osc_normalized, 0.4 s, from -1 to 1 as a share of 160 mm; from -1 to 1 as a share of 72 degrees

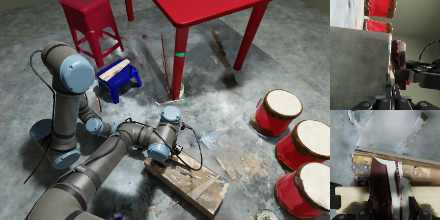R 472 -46 123, -2 0 -100, 56 -83 -1, 51. L 415 27 98, 57 -81 15, 2 20 98, 5. Camera 260 -400 1034, 29 51 -81, 87 -49 0

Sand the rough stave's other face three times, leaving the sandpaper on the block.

[0.083, -0.123, 0.016, 0.000, 0.000, 0.000, 0.74, 0.000, 0.000, 0.000, 0.000, 0.000, 0.000, 0.99]
